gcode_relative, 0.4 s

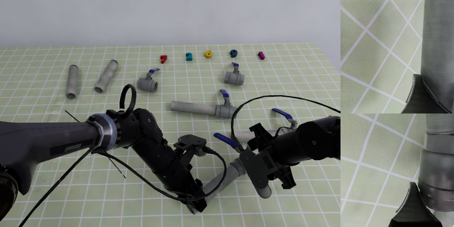R 269 -161 58, 32 19 -93, 84 40 37, 43. L 175 -9 61, -37 -51 -77, -63 -48 62, 32. Camera 32 38 551, 62 0 -78, -2 -100 -2

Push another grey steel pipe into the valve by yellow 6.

T1 G91 G1 X0.7 Y-2.3 Z0.3 A-0.7 B0.0 C-0.4 S30.3
T2 G91 G1 X19.7 Y4.3 Z0.3 A0.1 B0.3 C-6.7 S20.6
